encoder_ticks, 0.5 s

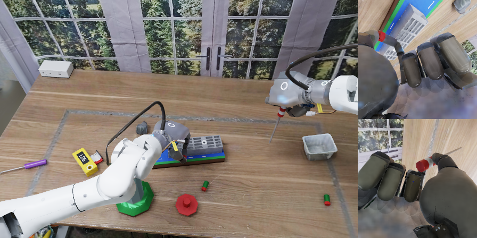R joints -23 -78 -19 -107 -47 49 24, 571 -317 285, 46 -37 -81, -73 -68 -9, 12, tips -52 -152 228, -54 -177 230, -27 -144 133, -6 -146 124, 10 -148 125. L joints 17 39 68 -125 54 45 -43, 511 -29 128, 3 -8 -100, 100 -3 3, 31, tips -63 144 223, -63 186 224, -29 150 123, -9 152 120, 9 156 115. Camera 20 -27 878, 65 1 -76, 2 -100 0
1784,1165,1834,835,1516,2608,2326,12,-52,-152,228,-54,-177,230,-27,-144,133,-6,-146,124,10,-148,125,2247,2490,2817,631,2659,2556,1562,31,-63,144,223,-63,186,224,-29,150,123,-9,152,120,9,156,115

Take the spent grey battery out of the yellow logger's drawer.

1784,1165,1834,835,1516,2608,2326,0,-52,-152,228,-53,-176,230,-27,-144,133,-6,-146,124,10,-148,125,2239,2342,2937,787,2695,2426,1622,0,-63,144,223,-63,186,224,-29,150,123,-9,152,120,9,156,115
